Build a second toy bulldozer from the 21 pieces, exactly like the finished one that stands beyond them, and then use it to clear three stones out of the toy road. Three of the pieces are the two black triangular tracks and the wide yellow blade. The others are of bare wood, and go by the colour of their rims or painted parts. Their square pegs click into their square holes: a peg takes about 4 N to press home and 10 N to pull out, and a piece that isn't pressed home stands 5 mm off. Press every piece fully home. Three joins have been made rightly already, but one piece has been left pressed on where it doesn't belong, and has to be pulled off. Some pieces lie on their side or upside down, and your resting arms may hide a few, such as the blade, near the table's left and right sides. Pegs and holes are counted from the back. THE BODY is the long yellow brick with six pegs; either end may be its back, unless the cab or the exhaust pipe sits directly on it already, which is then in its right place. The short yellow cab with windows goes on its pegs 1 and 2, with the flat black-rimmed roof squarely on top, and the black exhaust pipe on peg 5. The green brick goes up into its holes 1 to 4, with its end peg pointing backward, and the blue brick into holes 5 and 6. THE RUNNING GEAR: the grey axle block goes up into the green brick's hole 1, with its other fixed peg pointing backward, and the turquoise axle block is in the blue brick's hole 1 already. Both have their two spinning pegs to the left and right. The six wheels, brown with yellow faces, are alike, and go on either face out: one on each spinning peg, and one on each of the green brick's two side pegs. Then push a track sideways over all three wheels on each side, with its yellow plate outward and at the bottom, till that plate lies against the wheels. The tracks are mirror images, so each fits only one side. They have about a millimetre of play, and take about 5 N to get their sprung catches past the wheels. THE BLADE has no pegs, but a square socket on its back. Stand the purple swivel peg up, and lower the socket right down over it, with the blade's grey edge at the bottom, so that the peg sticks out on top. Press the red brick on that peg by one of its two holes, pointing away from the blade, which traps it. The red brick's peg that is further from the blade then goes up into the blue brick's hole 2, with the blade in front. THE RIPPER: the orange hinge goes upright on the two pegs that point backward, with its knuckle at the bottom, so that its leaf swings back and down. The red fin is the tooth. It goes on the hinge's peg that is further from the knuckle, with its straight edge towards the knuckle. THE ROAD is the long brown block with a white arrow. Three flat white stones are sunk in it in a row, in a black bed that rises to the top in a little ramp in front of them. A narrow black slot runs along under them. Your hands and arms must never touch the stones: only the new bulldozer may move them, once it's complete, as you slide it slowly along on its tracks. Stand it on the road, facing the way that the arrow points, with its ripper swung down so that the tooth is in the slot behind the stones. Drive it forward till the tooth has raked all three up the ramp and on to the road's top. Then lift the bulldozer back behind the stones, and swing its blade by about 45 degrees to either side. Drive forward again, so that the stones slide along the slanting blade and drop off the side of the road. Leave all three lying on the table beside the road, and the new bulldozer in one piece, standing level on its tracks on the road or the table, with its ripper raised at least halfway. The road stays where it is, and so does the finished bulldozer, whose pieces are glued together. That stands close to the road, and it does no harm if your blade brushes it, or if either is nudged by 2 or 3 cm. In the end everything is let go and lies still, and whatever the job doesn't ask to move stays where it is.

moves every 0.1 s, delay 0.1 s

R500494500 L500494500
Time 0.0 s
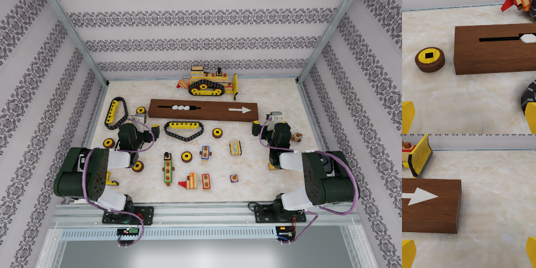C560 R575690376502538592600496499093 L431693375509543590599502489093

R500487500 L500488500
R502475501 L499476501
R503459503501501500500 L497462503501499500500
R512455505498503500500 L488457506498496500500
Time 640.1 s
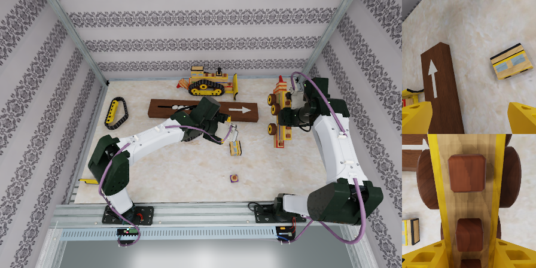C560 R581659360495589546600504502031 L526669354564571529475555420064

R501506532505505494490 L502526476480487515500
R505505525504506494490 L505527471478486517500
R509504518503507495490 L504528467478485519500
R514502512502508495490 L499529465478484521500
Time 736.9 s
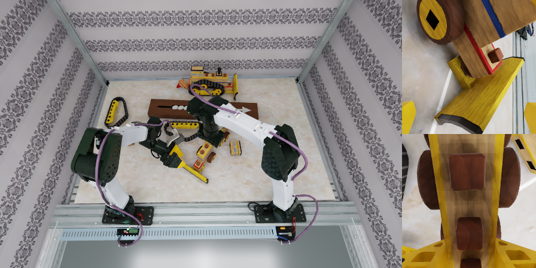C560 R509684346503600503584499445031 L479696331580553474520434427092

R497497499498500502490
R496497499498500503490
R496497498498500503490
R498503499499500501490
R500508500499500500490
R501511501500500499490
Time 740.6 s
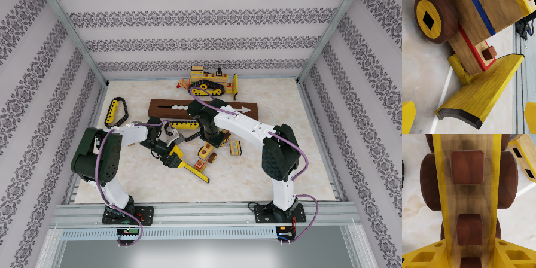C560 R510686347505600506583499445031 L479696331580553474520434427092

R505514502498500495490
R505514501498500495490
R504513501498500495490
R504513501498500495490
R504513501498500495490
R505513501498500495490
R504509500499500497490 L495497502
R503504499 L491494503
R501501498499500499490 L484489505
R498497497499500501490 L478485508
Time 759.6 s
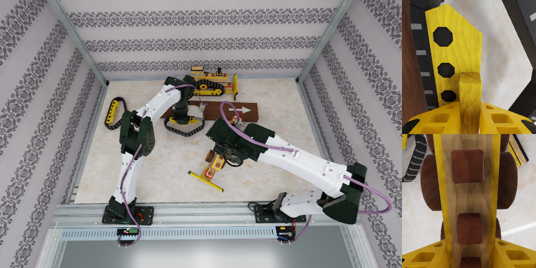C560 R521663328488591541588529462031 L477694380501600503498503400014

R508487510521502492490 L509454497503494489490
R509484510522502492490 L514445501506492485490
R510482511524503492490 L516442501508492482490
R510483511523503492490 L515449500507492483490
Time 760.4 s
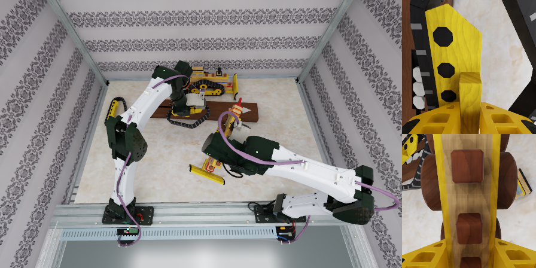C560 R519652327489575565591534477031 L484671378523597513507511401014

R512476509527505495490 L519444499505491476490
R511475509526506495490 L521445496503490472490
R512476509525506496490 L522448494500490470490
R512482511521507496490 L522454492497491470490
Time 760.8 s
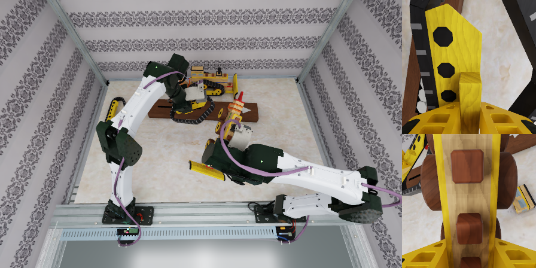C560 R519647326488564576591537483031 L488657374540590516515511402014

R512488511517507496490 L522459492495492470490
R511493511513507495490 L521459491493493470490
R510495509512506495490 L521457489493494470490
R510496509511506495490 L519451487493496469490
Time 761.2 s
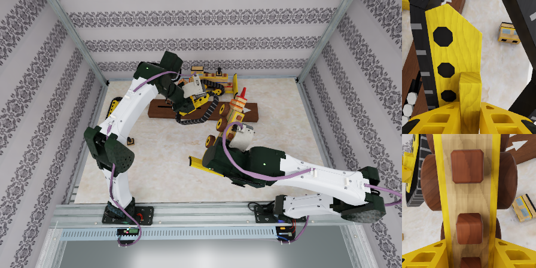C560 R520645327488560579591539484031 L492650369558581512523499403014

R510496509511506495490 L518449485492497469490
R509497508511505495490 L516447483492498469490
R509497508511505495490 L515447481491499469490
R509497508511505495490 L513456481488501471490
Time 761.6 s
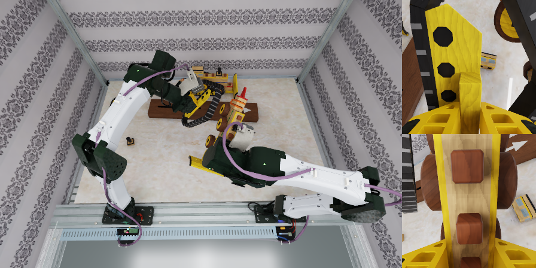C560 R520645327488560579591539484031 L495641362573568508524486404014

R510497508511505495490 L512462481486502473490
R510496509511505495490 L510479486483502477490
R510496509511505495490 L509493489480502481490
R510496508511505495490 L508502491479502483490
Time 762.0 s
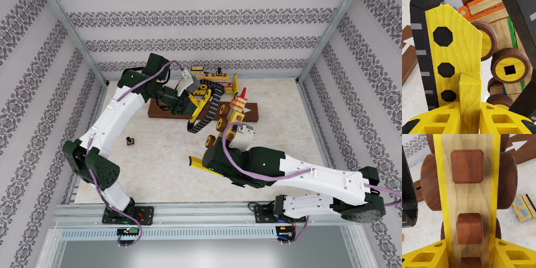C560 R520645327488560579591539484031 L498637354585553496519463409014

R510496508511505495490 L507504492479502485490
R510496508511505495490 L505496497486502487490
R510496508511505495490 L507491498490502488490
R510496508511505495490 L510491500493501488490
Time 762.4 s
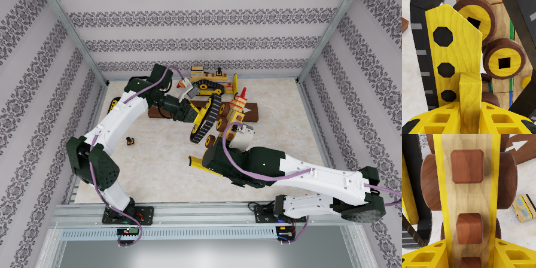C560 R520645327488560579591539484031 L499642351588546487516446417014

R510496508511505495490 L511497499492501490490
R509495508510505495490 L509494500495501491490
R508493508509505496490 L510487501499501491490
R506492507508504497490 L512485501501502492490
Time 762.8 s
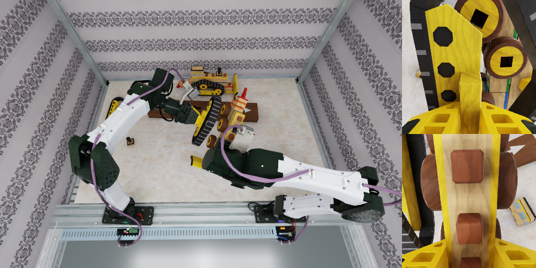C560 R521646327491557581591538484031 L500645351589542485515439423014

R506493506507504497490 L514486499502502493490
R505494506506503498490 L515486498502503493490
R505494506506503498490 L515488499502502493490
R505494505505503497490 L513489501502501494490
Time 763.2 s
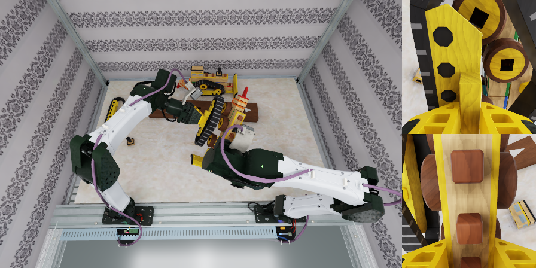C560 R521645327491556582591538484031 L503645350590541484514438423014

R506495505505503497490 L509489501502501494490
R506495505505503497490 L507486502503501494490
R506495505505503497490 L505486502503501495490
R506495505505503497490 L505486502503501495490
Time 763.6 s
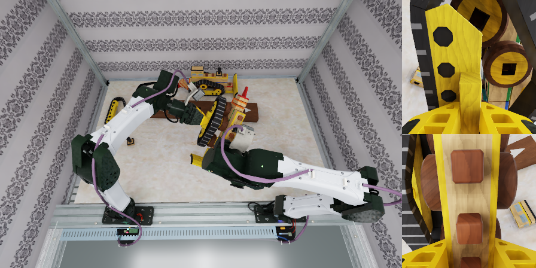C560 R520645327491556582591538484031 L504646350590540483514438423014

R506495505505503497490 L505486502503501495490
R506495505505503497490 L505486501503501495490
R505496504504503497490 L505486501503501495490
R503498502502502498490 L504486502503501495490
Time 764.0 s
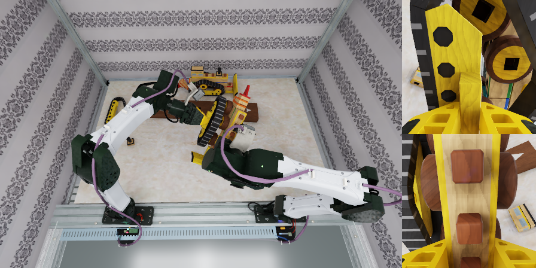C560 R521644328493553584591538484031 L505646350590540484514438423014

R502500501 L504487502503501495490
R502501501 L504487502503501495490
R502501501 L504487501503501495490
L504487501503501495490
L504487502503501495490
L504487501503501495490
L504486501503501495490
L504486501503501495490
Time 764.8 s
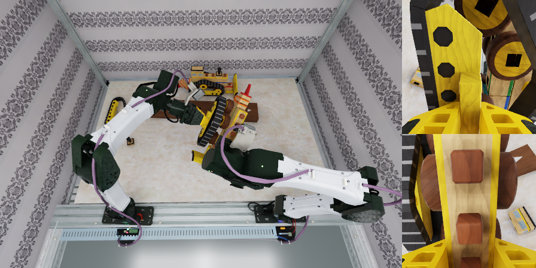C560 R522644329493553585591538484031 L505646350590540484514438423014

L504486502503501495490
L504486502503501495490
L504486501503501495490
L504486501503501495490
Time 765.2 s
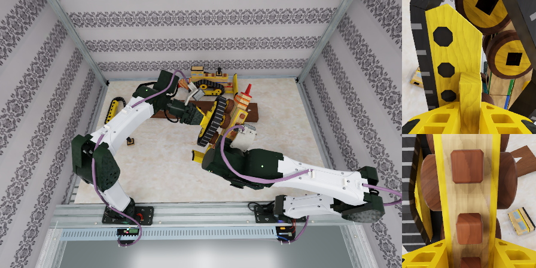C560 R522644329494553585591538483031 L505646350590540484514438423014

L504486501503501495490
L504486501503501495490
L504487501503501495490
L504487501502501495490
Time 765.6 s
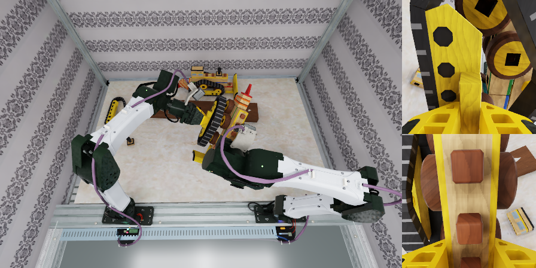C560 R522644329494553585591537483031 L505645351591539484513438422014

L503490500502502496490
L503492499501502496490
L503492499501502497490
L503493499500502497490
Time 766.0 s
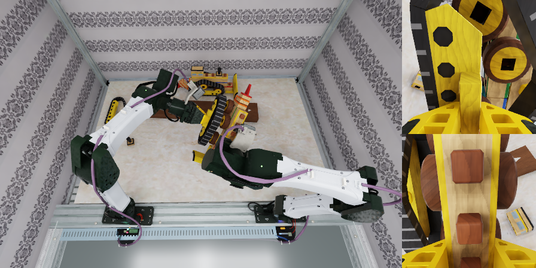C560 R522644329494553585591537483031 L505644351591539485513439422014

L503493499500502497490
L503493499500502497490
L503493499500502497490
L503493499500502497490
L502493500501501497490
L502494501
L501495502
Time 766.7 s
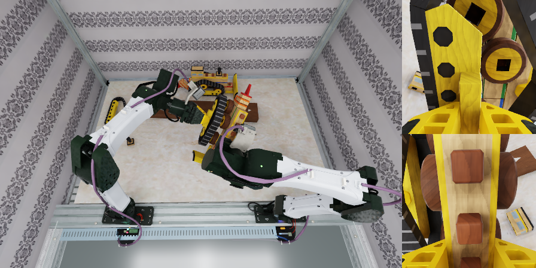C560 R522644329494553585591537483031 L505644350591537483511439422014

L501496501
L501497501
L501497501
L500497501
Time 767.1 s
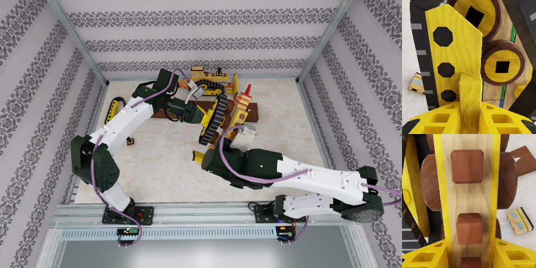C560 R522644329494553585591537483031 L506643350592537484511439422014

L500497501
L500497501
L500497501
L500497501
L500497501
L500497501
L500498501
L500498501
L500498501
L500498501
L500498501
L500498501
L500498500
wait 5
L502499500
L503499499
L505499499
L506500499500500501490
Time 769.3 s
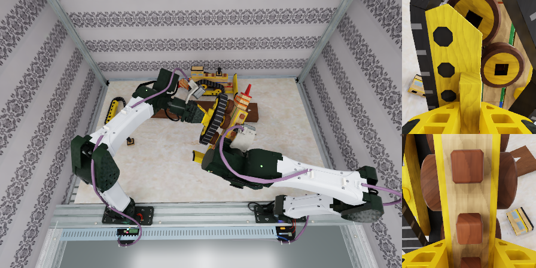C560 R522644329494553585591537483031 L506643350592536484510439421014

L504501499
L502501501
L501501502
L500501503
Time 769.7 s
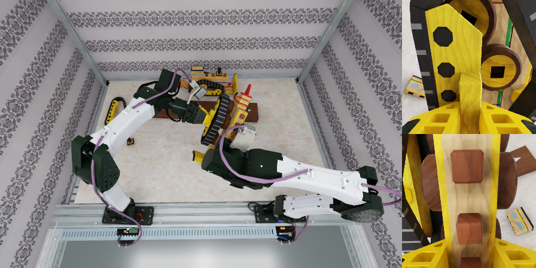C560 R522644329494553585591537483031 L507642350592536483509439422014

L500501503
L500501503
L500502502
L500503502
L500503502
L500503502
L500503502
L500503502
L500503502
L500503502
L500503502
L500502502
L500502501
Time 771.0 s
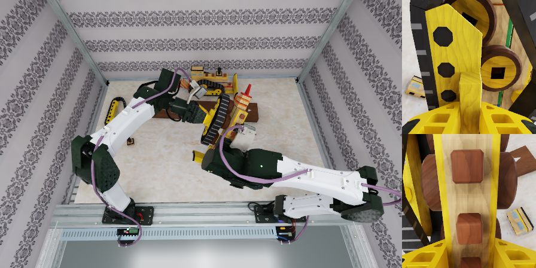C560 R522644329494553585591537483031 L507642350592536484510439421014

hold
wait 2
L501502501
L502503501500499502490
L501503501
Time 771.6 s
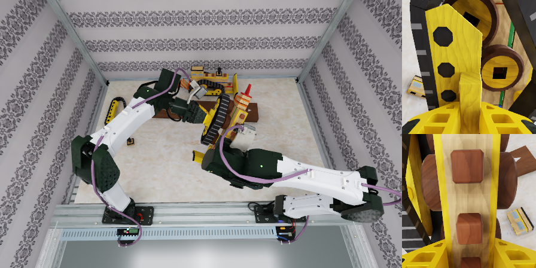C560 R522644329494553585591537483031 L507643350591537484511439421014

L501502501
L500501502
hold
hold
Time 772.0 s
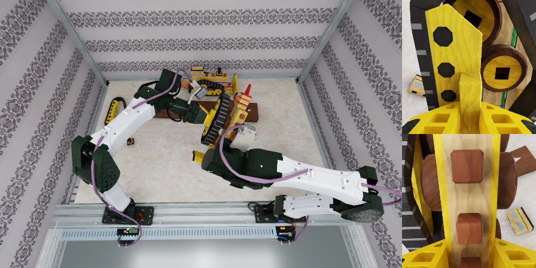C560 R522644329494553585591537483031 L508643350591538485512440421014

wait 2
L500502500
L500502500
L500503500
L501503500
L502504500
L503504500
L503504500
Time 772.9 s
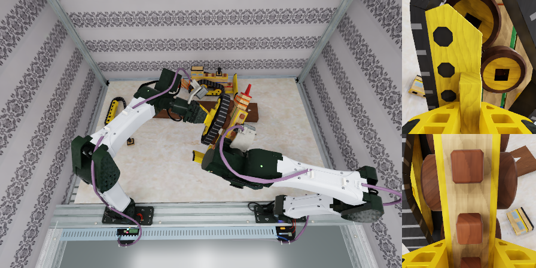C560 R522644329494553585591537483031 L508643350591538485512440421014

L504505500499500500490
L504505500
L503505501
L502506501
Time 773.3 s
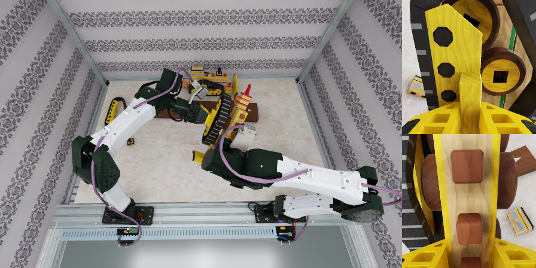C560 R522644329494553585591537483031 L509642350591538485512440421014

L501506501
L501506501
L501506501
L501506501
L501506501
L501506500
L501506501
L501506500
L501506500
L501506500
L501506500
L501506500
L501506500
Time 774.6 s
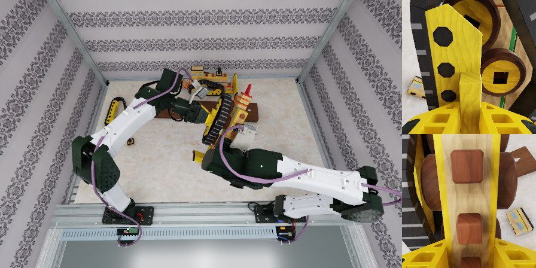C560 R522644329495553585591537483031 L509642350591538485512440421014

L501505500
L501505500
L500504500
L500504500
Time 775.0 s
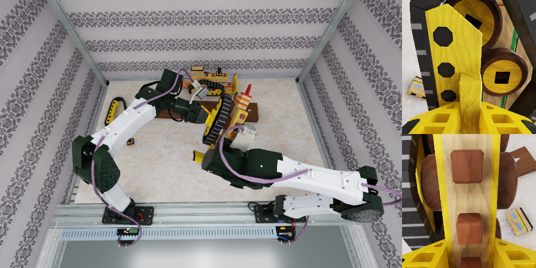C560 R522644329495553585592536483031 L509643350591538485512440421014

L500504500
L500504500
L500504500
L500503500
L500503500
L500503500
L500503500
L500502500
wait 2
R492496500501499504490 L510506496
R487494499501498506490 L518510493499502501490
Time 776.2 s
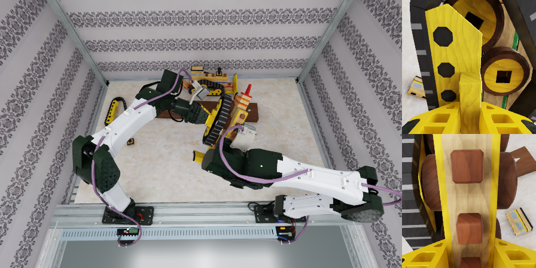C560 R522644329495553585592536483031 L509643350591538485512440421014

R485492500501497508490 L522511493
R480489499502496511490 L519511492498503501490
R477487498502496512490 L514511491497504501490
R474486498502495514490 L513512490497504501490
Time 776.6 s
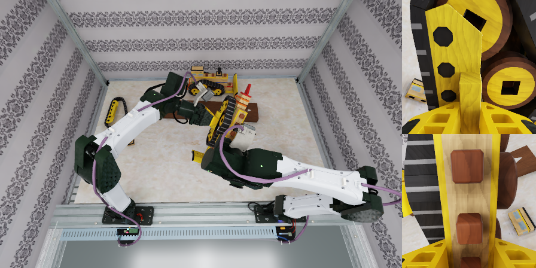C560 R521644329494552585591538483031 L513645349591539486513440421014

R474486498502495514490 L512512490497504501490
R472484498502495515490 L513513490496505501490
R469482498502494517490 L514514489496505501490
R467480498503494518490 L515515488496505502490
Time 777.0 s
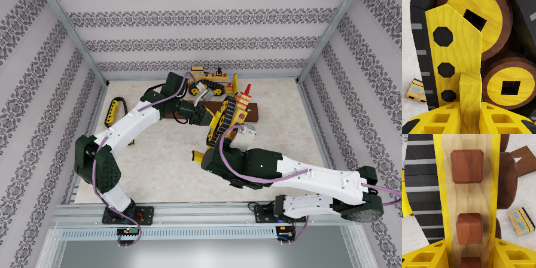C560 R522644329494553585591537483031 L513645349591538485512440421014

R464478497503494520490 L515515487496505502490
R462477497503493521490 L516517486496506502490
R461476497503493522490 L516517486496506502490
R461476497503493522490 L516517486496506502490
R461476497503493521490 L516517486495506502490
R461476497503493522490 L516517486495506502490
R461476497503493522490 L516517486496506502490
R461476497503493522490 L516516486496506502490
R461476497503493522490 L516516486496506502490
R461476497503493522490 L516516486496506502490
R461476497503493522490 L516516486496506502490
R461476497503493522490 L516516486496506502490
R461476497503493522490 L516516486496506502490
R461476497503493522490 L516516486496506502490
R461476497503493522490 L516516486496506502490
R469481498502495517490 L514514489497505501490
R476486499502496513490 L512512491497504501490
R481489499502497511490 L511510492498504500490
R485492500501497509490 L510509493498503500490
R485492500501497508490 L510509493498503500490
R488493500501498507490 L509507495499503500490
R490495500501498506490 L507506496
